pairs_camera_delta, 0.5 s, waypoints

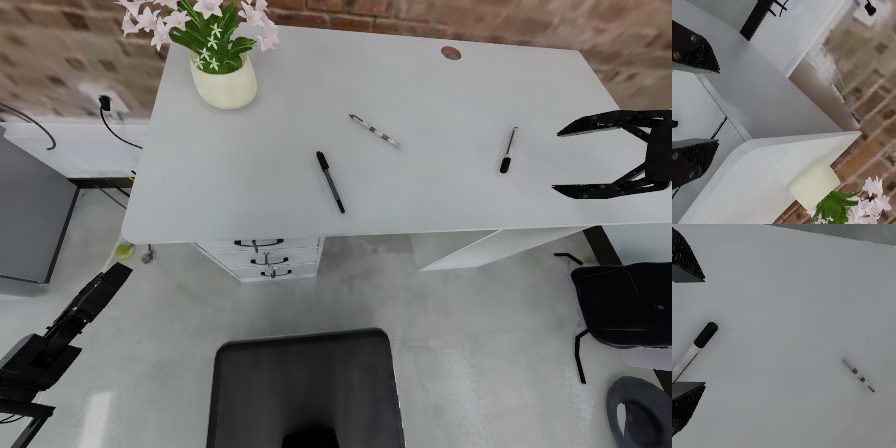R 397 -114 447, -50 -10 86, -4 -99 -14, 58. L -372 83 410, 11 -70 70, 82 -33 -46, 28. Camera 413, 12 -39 -91

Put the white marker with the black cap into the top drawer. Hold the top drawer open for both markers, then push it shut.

R: position x=+4 y=-53 z=+60 rotation rx=+4.8 ry=+23.6 rz=-40.8 grip=-17 | L: position x=+106 y=+16 z=+121 rotation rx=+7.4 ry=+24.1 rz=-26.8 grip=-6
